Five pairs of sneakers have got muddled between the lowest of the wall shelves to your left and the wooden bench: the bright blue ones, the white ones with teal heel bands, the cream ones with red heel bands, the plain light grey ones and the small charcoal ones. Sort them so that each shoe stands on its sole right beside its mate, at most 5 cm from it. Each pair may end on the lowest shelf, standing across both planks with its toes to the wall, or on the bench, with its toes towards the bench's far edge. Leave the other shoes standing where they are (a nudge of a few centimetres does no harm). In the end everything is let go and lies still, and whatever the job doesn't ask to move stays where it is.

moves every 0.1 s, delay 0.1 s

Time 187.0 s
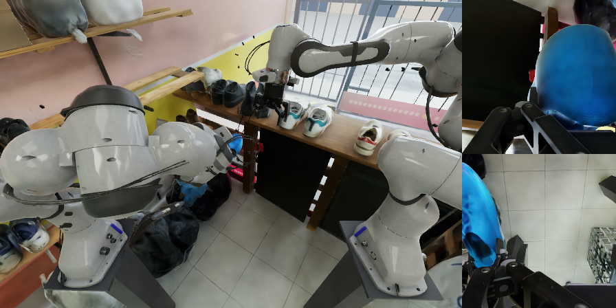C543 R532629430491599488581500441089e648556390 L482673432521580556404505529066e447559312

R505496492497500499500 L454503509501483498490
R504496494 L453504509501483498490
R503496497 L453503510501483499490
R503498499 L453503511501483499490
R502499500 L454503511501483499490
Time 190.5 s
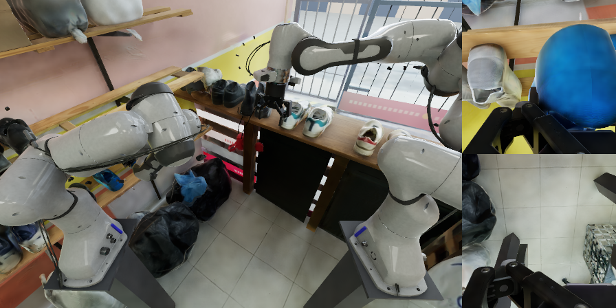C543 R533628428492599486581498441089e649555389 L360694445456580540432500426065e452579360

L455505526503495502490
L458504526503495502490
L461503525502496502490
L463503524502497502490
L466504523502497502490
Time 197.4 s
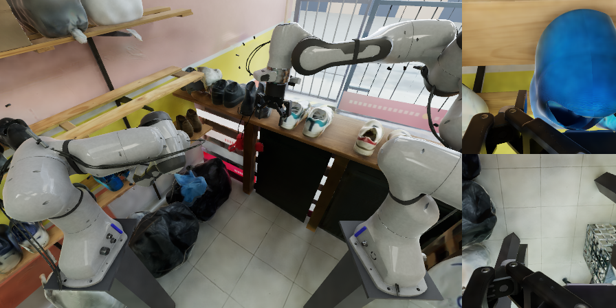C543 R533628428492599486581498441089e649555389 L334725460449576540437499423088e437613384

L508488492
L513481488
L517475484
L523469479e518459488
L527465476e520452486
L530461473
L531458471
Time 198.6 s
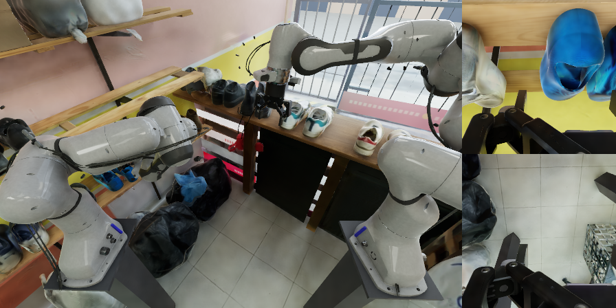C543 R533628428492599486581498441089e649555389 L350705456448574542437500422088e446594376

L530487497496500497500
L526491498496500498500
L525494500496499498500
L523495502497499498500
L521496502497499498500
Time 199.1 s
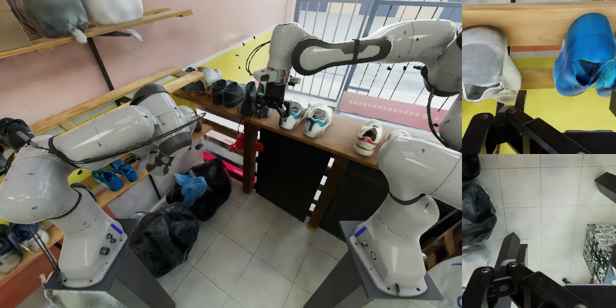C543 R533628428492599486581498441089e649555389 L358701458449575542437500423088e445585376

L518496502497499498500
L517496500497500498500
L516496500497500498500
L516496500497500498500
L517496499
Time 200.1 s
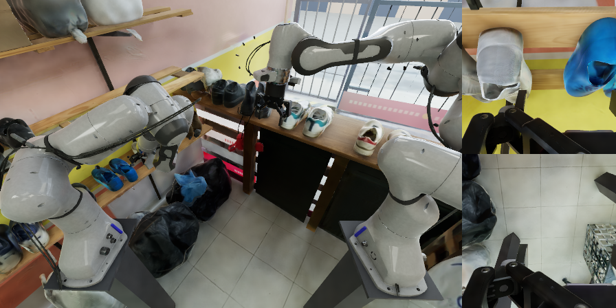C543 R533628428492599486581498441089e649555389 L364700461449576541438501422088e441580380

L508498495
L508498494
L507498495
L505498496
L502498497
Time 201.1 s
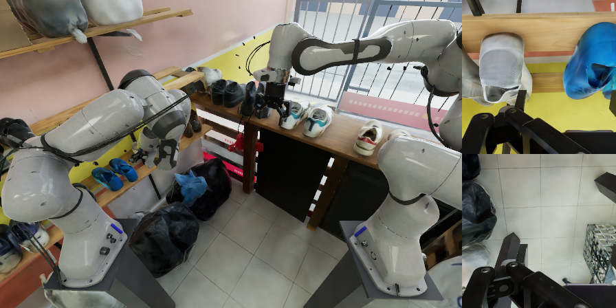C543 R533628428492599486581498441089e649555389 L366699460450577539437499422088e439576382

hold
hold
hold
hold
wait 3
L498500501
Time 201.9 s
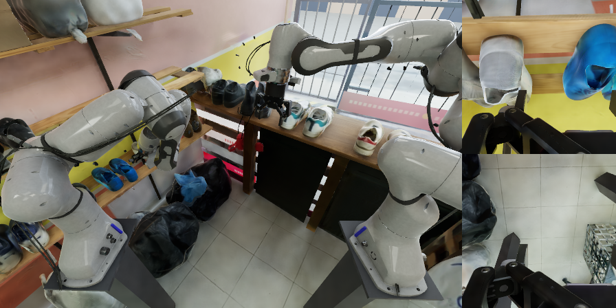C543 R533628428492599486581498441089e649555389 L366699459450577539437499422088e440576381

L498500502
L498500502
L499500502
L499501502
hold
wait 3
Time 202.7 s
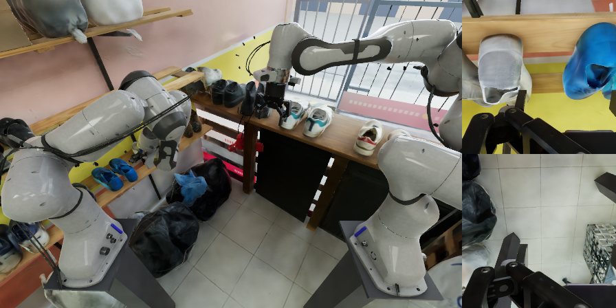C543 R533628428492599486581498441089e649555389 L366699460450577539437499423088e440577381

hold
hold
hold
hold
hold
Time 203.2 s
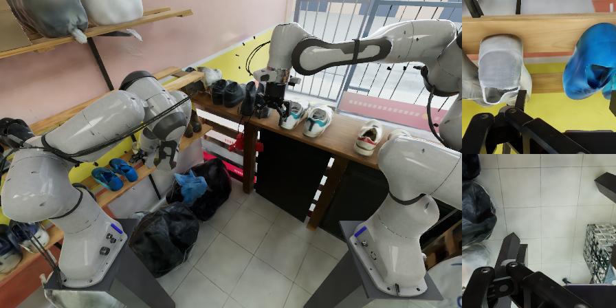C543 R533628428492599486581498441089e649555389 L366699460450577539437499422088e440577381

done
